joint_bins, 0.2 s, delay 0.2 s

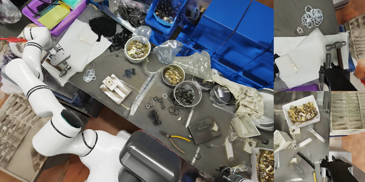R joints 2 64 -88 -128 -103 -104 302, 166 -350 112, 0 0 -100, -100 -7 0, 25. L joints -16 -62 102 31 105 64 -31, 232 685 38, 8 24 -97, -95 31 0, 32. Camera 102 46 933, 22 15 -96, 55 -83 0

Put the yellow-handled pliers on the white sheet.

128 128 128 128 128 128 128 98 125 130 132 172 135 143 77 124
